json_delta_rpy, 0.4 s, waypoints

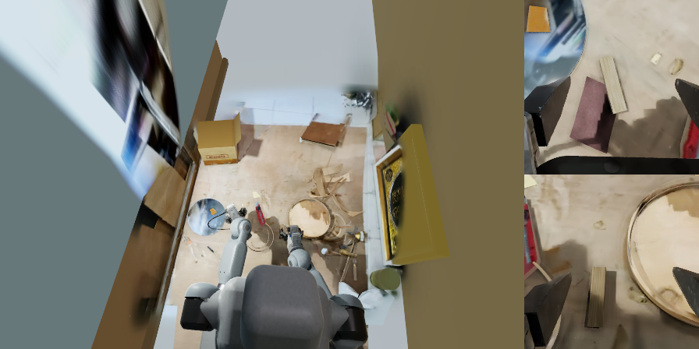R 385 -98 128, 65 8 -76, 13 -99 0, 83. L 448 218 123, 47 23 -85, 55 -83 7, 83. Camera 62 46 1572, 40 2 -92, 8 -100 1

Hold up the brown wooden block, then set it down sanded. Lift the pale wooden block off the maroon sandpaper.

{"right": {"position": {"x": -17.8, "y": 46.6, "z": -46.2}, "rotation": {"roll": -0.7, "pitch": 6.7, "yaw": -0.6}, "grip": 0.75}, "left": {"position": {"x": 15.2, "y": 8.7, "z": -40.8}, "rotation": {"roll": -1.1, "pitch": 9.3, "yaw": 15.0}, "grip": 0.75}}
